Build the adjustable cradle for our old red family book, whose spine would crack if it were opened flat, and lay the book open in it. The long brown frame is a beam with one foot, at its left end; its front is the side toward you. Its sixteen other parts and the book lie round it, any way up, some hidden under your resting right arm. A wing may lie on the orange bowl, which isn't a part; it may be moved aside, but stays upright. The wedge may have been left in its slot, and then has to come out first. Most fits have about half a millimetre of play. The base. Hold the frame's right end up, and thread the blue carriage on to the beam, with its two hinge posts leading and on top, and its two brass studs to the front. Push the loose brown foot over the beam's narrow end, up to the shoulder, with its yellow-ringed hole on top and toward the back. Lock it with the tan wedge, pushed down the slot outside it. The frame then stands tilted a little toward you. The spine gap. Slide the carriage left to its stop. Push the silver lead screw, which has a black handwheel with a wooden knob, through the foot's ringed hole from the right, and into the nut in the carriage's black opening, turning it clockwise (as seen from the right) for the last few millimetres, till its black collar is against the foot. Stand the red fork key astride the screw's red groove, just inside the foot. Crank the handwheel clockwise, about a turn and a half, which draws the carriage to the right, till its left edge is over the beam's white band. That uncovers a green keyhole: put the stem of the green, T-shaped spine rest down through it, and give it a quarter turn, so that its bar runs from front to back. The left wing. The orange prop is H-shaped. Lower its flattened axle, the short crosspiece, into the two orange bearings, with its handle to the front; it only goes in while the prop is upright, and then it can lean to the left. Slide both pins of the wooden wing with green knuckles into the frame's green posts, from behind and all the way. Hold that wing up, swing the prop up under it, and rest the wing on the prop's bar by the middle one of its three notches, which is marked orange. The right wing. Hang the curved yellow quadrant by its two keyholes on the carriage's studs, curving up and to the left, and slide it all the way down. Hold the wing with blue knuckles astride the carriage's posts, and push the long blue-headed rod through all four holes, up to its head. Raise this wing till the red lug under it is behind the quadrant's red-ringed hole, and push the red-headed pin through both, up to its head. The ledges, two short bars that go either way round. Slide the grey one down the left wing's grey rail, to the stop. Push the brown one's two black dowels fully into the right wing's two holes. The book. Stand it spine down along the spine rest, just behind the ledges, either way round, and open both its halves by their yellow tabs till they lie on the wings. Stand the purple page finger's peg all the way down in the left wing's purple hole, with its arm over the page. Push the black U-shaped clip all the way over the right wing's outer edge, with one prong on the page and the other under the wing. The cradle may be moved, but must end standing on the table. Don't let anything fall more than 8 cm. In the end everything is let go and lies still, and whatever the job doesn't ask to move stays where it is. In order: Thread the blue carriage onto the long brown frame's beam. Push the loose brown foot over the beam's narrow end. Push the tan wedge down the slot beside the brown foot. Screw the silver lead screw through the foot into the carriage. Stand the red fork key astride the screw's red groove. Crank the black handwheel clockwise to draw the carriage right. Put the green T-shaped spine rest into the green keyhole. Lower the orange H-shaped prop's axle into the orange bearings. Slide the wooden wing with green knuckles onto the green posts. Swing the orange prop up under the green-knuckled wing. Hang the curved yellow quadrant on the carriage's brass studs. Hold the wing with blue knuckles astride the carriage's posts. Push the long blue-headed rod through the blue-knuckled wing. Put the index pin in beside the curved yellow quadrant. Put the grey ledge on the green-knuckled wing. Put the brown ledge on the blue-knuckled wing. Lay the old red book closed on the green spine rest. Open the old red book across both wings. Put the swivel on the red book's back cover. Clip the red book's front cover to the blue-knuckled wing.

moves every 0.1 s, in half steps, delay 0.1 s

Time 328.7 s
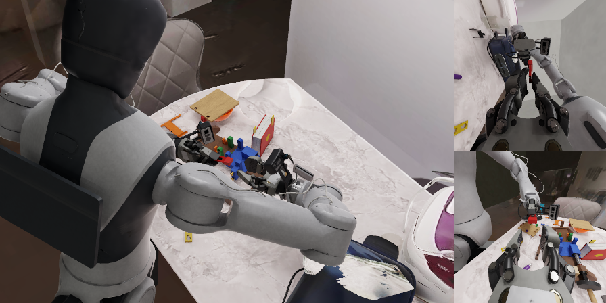C546 R508794520412492547547497588039e553748430 L495795528586482452483402505004e374762563

R488500507
R484498507
R482498505 Le487514491
R484496505 Le487516489
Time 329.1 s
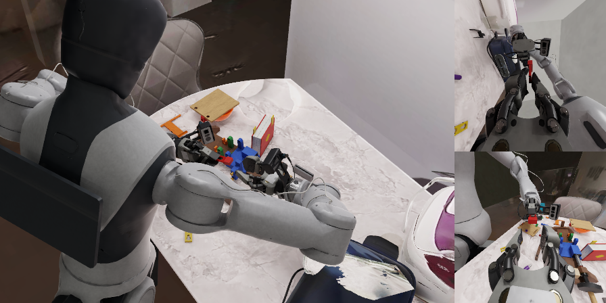C546 R507794521412493547547496588039e553749431 L495795527586482452483402505004e374762562

R484496505
R490498505
R494498502e502492508
R496498500e502492508
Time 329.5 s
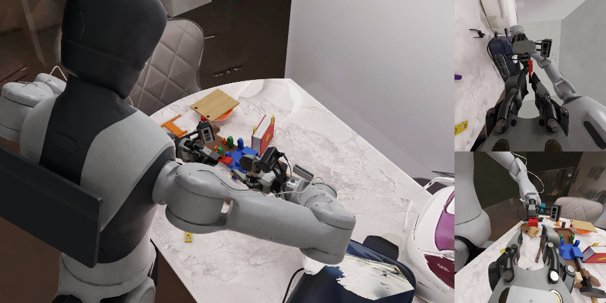C546 R505794522412493546547496588039e553749431 L495795528586482452483402505004e373764561

R498496500
R498494500
R498496500
R498496500
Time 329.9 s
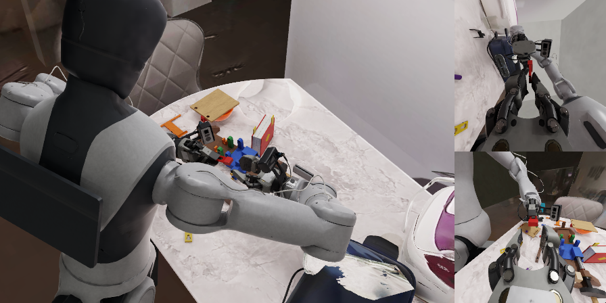C546 R504794522412493546547496588039e553748432 L495795528586482452483402505004e373764561

R498496500
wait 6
R490498509
R485496515500502500500
R485496513
R487496511
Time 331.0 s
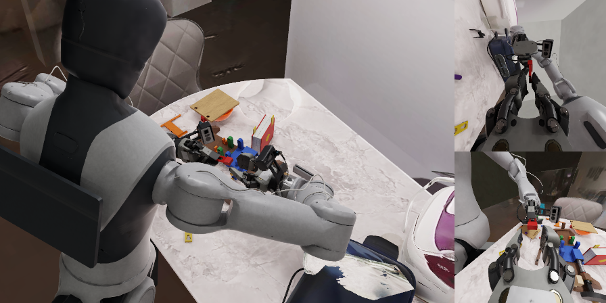C546 R503794524412492547547497588039e553748433 L495795528586482452483402505004e372765561

R486498509 Le492510492
R486498509 Le489512491
R488498509
R492498504
